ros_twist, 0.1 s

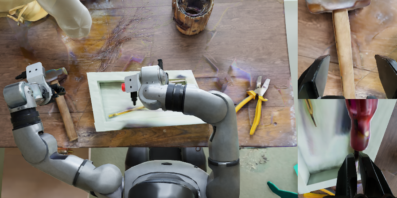R 283 12 116, 10 -12 -99, 99 12 9, 5. L 251 360 85, 16 3 -99, 28 -96 1, 56. Camera 145 -1 858, 12 6 -99, 2 -100 -6

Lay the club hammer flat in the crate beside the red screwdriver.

right_twist: {linear: {x: 0.004, y: 0.011, z: -0.002}, angular: {x: -0.02, y: 0.03, z: -0.05}}
right_gripper: {position: 0.000}
left_twist: {linear: {x: 0.006, y: 0.008, z: -0.006}, angular: {x: -0.01, y: 0.01, z: 0.08}}
left_gripper: {position: 0.057}
